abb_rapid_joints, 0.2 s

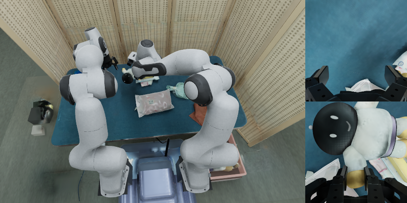R joints -8 25 39 -110 -11 142 -76, 582 84 201, 11 23 -97, 90 -43 0, 23. L joints -7 31 15 -90 -18 106 -75, 637 277 192, -19 -19 -96, 70 -71 0, 85. Camera -171 0 1114, 51 -1 -86, -4 -100 -2
T_ROB_R: MoveAbsJ [-8.3,25.2,39.0,-109.9,-10.5,141.6,-75.7], vmax, fine, tool0;
T_ROB_R: g_MoveTo 22.8;
T_ROB_L: MoveAbsJ [-6.6,31.1,15.1,-89.7,-17.6,106.4,-75.0], vmax, fine, tool0;
T_ROB_L: g_MoveTo 84.9;

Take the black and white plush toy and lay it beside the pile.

T_ROB_R: MoveAbsJ [-5.5,31.7,39.9,-105.3,-14.0,140.3,-82.9], vmax, fine, tool0;
T_ROB_R: g_MoveTo 0.0;
T_ROB_L: MoveAbsJ [-6.5,31.1,15.0,-89.7,-17.6,106.4,-75.0], vmax, fine, tool0;
T_ROB_L: g_MoveTo 84.7;
